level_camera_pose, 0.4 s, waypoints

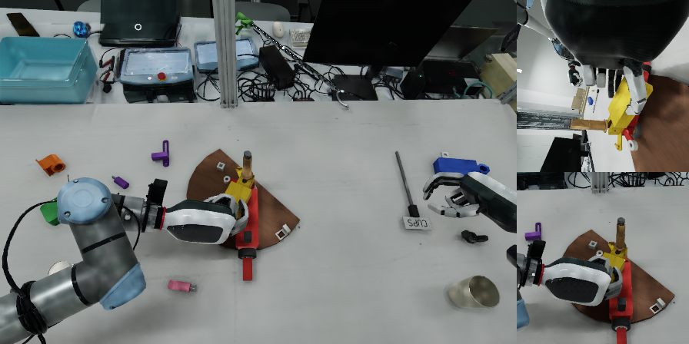R 460 618 300, -97 20 11, 15 24 96, 38, tips -29 109 192, -30 162 193, -52 159 185, -19 106 114, -62 116 85. L -42 723 313, 20 86 47, -91 0 40, 63, tips -66 -92 182, -64 -173 186, -84 -159 173, -37 -102 119, -79 -117 77. Camera 844, 4 86 50, 100 -5 0
R615655325403520511515524596038t500500500i500500500m500500500r500500500l500500500 L490681328520586547409500540063t500500500i500500500m500500500r500500500l500500500

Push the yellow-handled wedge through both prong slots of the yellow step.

R615655325403520511516524596042 L490681329521586547409500541017i500501500
